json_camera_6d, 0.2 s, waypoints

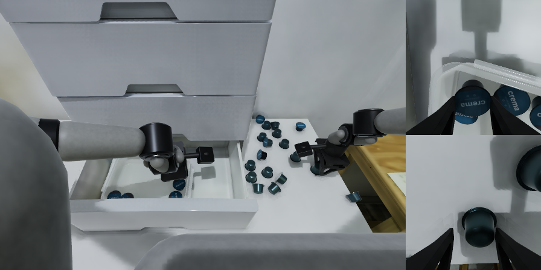R 399 111 679, 1 71 71, 5 -70 71, 43. L -74 103 608, 7 41 91, 14 90 -42, 36. Base. Camera 589, 0 -70 -72
{"right": {"position": [0.399, 0.111, 0.679], "rotation": [-0.999, -0.028, 0.044, 0.051, -0.705, 0.708], "gripper": 0.043}, "left": {"position": [-0.074, 0.103, 0.608], "rotation": [0.988, -0.152, -0.005, 0.136, 0.900, -0.415], "gripper": 0.036}, "base": [0.000, 0.000, 0.000]}

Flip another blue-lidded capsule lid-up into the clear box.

{"right": {"position": [0.398, 0.111, 0.679], "rotation": [-0.999, -0.028, 0.040, 0.048, -0.706, 0.707], "gripper": 0.039}, "left": {"position": [-0.074, 0.105, 0.612], "rotation": [0.988, -0.152, -0.006, 0.136, 0.900, -0.415], "gripper": 0.033}, "base": [0.000, 0.000, 0.000]}
